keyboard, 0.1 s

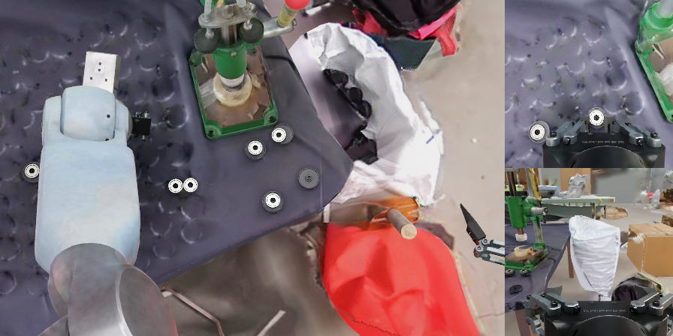R 335 1105 238, -43 29 85, 89 0 45, 103. L -185 1184 357, 3 95 30, 99 0 -12, 21. Camera 1215, 0 97 23, 100 0 0

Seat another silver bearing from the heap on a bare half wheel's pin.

L> f1 x3
